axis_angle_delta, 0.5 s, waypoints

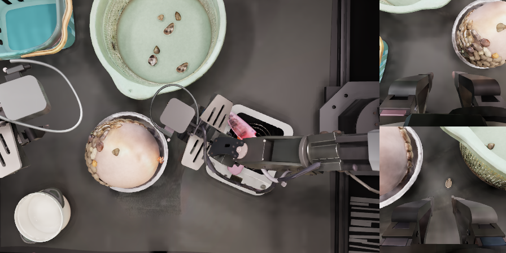R 19 -70 58, 27 58 -77, 89 -46 -3, 25. L 20 165 215, 8 -16 -98, -90 -43 -1, 27. Camera 22 -132 689, -3 8 -100, 0 -100 -8

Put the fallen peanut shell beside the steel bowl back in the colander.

right position: 1.5 0.1 -1.3; rotation: 0.65 -0.75 -0.11 6.6; gripper: 2.5
left position: 0.0 0.0 0.0; rotation: 0.43 0.56 0.71 0.1; gripper: 2.8
